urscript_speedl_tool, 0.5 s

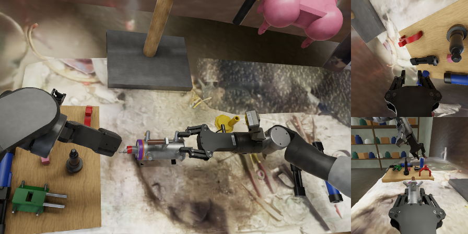R 201 617 265, -99 0 -11, -11 -1 99, 31. L -101 580 290, -5 85 52, -33 48 -81, 33. Camera 707, 25 85 46, 96 -28 0

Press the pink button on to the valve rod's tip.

speedl(in_tool([0.000, 0.000, 0.000, 0.00, 0.00, 0.00]), a=5) # right
rq_move(142) # right
speedl(in_tool([0.010, 0.101, -0.006, -0.71, 0.05, -0.76]), a=5) # left
rq_move(139) # left
